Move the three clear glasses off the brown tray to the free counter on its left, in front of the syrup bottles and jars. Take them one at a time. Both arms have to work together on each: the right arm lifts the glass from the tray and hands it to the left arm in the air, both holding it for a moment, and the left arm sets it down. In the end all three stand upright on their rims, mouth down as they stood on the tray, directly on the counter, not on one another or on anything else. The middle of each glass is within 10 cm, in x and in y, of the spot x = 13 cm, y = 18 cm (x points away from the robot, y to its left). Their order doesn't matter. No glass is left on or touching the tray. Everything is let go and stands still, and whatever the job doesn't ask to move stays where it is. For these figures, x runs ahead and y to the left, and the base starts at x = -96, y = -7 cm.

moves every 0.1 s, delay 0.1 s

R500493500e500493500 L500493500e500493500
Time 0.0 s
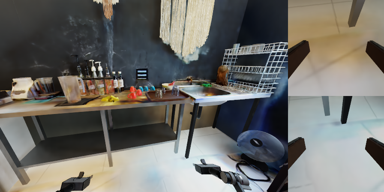C518 R619703396500568574600500500075e625664257 L389712381502567575600499499074e383667241 E500519

R500486500e500486500 L500486500e500486500
R500483500e500483500 L500483500e500483500
R500483500e500483500 L500483500e500483500
R500482500e500482500 L500482500e500482500
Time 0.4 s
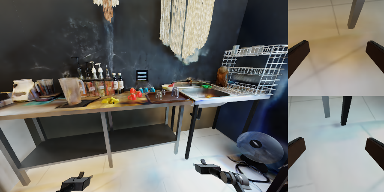C519 R618712398499568574600500502075e626674259 L389721378500567575600499501074e385676238 E500519

R500482500e500482500 L500482500e500482500
R500482500e500482500 L500482500e500482500
R500482500e500483500 L500483500e500483500
R500483500e500483500 L500483500e500483500
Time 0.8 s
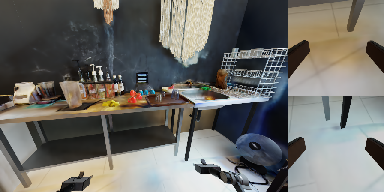C518 R614705397499568574600500502075e623666258 L385714377500567575600499501074e381669236 E500519

R500483500e500482500 L500482500e500482500
R500482500e500482500 L500482500e500482500
R500482500e500482500 L500482500e500482500
R500483500e500483500 L500483500e500483500
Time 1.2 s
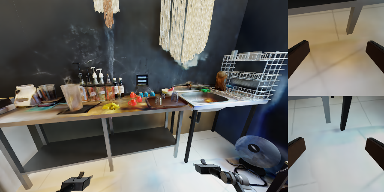C519 R616706399499568574600500501075e623667260 L386714381501567575600499500074e381670241 E500519

R500483500e500483500 L500483500e500483500
R500482500e500482500 L499482500e500482500
R500482500e500482500 L500482500e500482500
R500483500e500483500 L500482500e500483500
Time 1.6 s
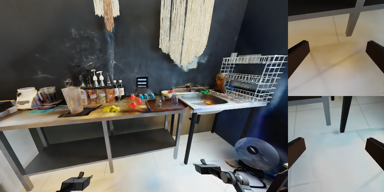C519 R615706400499568574600500501075e622668261 L385715381501567575600499500074e380671241 E500519

R500483500e500483500 L500483500e500483500
R500482500e500482500 L500483500e500482500
R500482500e500482500 L500482500e500482500
R500482500e500482500 L500482500e500482500
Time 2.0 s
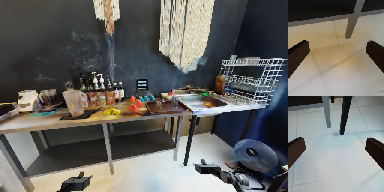C519 R614701397499568574600500502075e623663258 L385710377500567575600498501074e381666236 E500519

R500482500e500482500 L500483500e500483500
R500483500e500483500 L500482500e500483500
R500483500e500482500 L500482500e500482500
R500482500e500482500 L500483500e500482500
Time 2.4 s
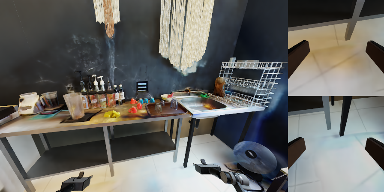C518 R615703397500568574600500501075e622665258 L385712380501567575600499500074e380668239 E500519

R500482500e500482500 L500483500e500482500
R500483500e500483500 L500482500e500483500
R500483500e500483500 L499482500e500483500
R500482500e500482500 L500483500e500482500
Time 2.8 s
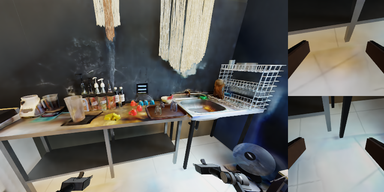C520 R620711398501568574600500498075e624672259 L390719386503567575600499498074e382675246 E500519

R500482500e500482500 L500482500e500482500
R500482500e500483500 L500482500e500483500
R500483500e500483500 L500483500e500483500
R500483500e500482500 L500483500e500482500
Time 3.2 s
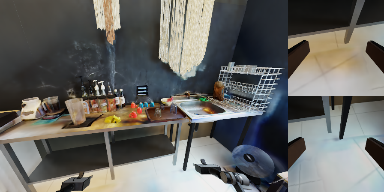C519 R616708402500568574600500501075e622670262 L386717384501567575600498500074e381672244 E500519

R500482500e500482500 L500482500e500482500
R500482500e500482500 L500482500e500482500
R500482500e500482500 L500482500e500483500
R500483500e500483500 L500482500e500483500
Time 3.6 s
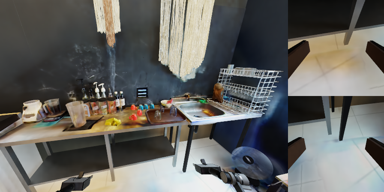C518 R617708400500568574600500500075e623669261 L387716384501567575600499500074e382672243 E500519

R500483500e500483500 L500483500e500483500
R500482500e500482500 L500483500e500482500
R500482500e500482500 L500482500e500482500
R500483500e500483500 L500483500e500483500
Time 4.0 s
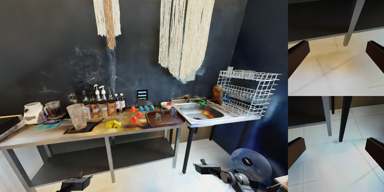C517 R613700398501568574600500499075e618662259 L383709384502567575600498499074e376665243 E500519

R500490500e500490500 L500490500e499490500
R500497500e500497500 L500497500e499497500
Re500499500 Le500500500
Re500499500 Le500500500
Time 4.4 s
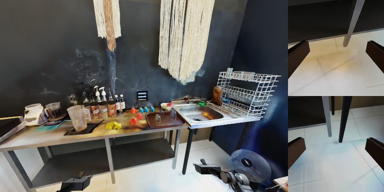C518 R613702405499568574600500502075e621664266 L383711385500567575600498501074e379667246 E500519

Re500499500 Le500500500
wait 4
R497495499500499500500 L504492501499502500500
R494492498501498500500 L508485502498503501500
R490486496502496501500 L515474504497506501500
R485480493502495501500 L521465506496508501500
R480474491502494500500 L525455508496510502500
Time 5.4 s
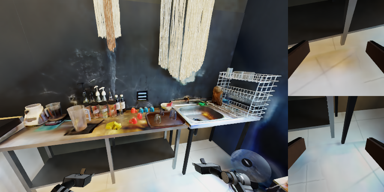C518 R609697404495566575600501506075e622664265 L388703386505570571600499494074e376666251 E500519

R476469490502493501500 L529449509495511502500
R474466489503492501500 L530447509495511502500
R473464488504491501500 L530446509495512501500
R473464488504491502500 L531447509495513501500
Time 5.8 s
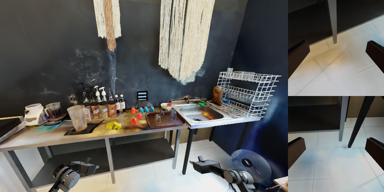C518 R598683399485563576598502518075e623664263 L401682389514577562597501477074e372662269 E500519

R472464489503491501500 L532446508496514502500
R472464489503491501500 L532447506497516502500
R473463489504491501500 L533448504497517501500
R472463488504491501500 L533448501498518501500
